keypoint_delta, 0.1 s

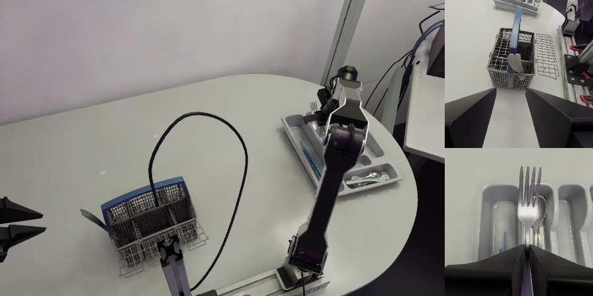R 334 748 770, -1 91 41, 97 -9 22, 6. L -395 619 332, 62 69 38, 53 -1 -85, 39. Camera 867, 0 75 66, 100 0 0

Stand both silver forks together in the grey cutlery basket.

R470487473500494513489495511 L500500500502501496498501504
